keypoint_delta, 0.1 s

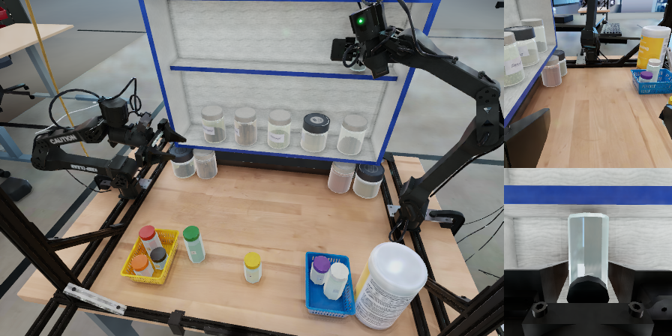R 308 272 823, 17 21 96, -98 0 17, 47. L -227 483 648, 97 18 -17, -17 -1 -99, 79. Camera 740, -1 66 75, 100 2 0

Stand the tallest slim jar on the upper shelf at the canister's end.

R500504500480500504521500497 L500500500499500496501500505
